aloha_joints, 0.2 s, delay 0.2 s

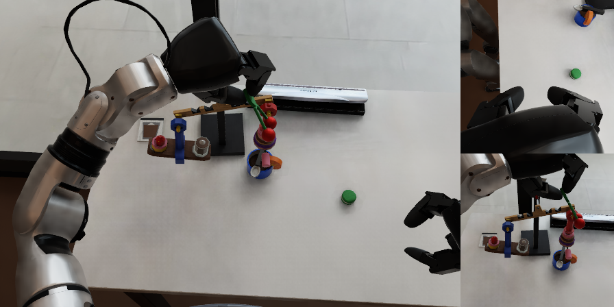R joints 38 -59 -31 -33 6 24 14, 196 -272 126, 16 55 -82, 98 -16 8, 31, tips -14 58 126, -14 97 123, -48 37 56. L joints -72 39 -35 17 20 -27 -11, 349 -21 281, 6 -51 -86, 16 -84 52, 4, tips 18 80 118, 22 90 123, 51 42 48. Camera 0 -6 709, 50 1 -86, 1 -100 -1
[-1.265, 0.682, -0.605, 0.299, 0.349, -0.465, -0.189, 0.04, 0.018, 0.080, 0.118, 0.022, 0.090, 0.123, 0.051, 0.042, 0.048, 0.663, -1.034, -0.542, -0.569, 0.112, 0.411, 0.237, 0.33, -0.014, 0.058, 0.126, -0.014, 0.097, 0.123, -0.048, 0.037, 0.056]

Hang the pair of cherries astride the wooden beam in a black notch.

[-1.510, 0.657, -0.762, 0.379, 0.678, -0.552, -0.192, 0.00, 0.018, 0.080, 0.118, 0.022, 0.090, 0.123, 0.051, 0.042, 0.048, 0.664, -1.034, -0.542, -0.569, 0.112, 0.411, 0.237, 0.31, -0.014, 0.058, 0.126, -0.014, 0.096, 0.123, -0.048, 0.037, 0.056]
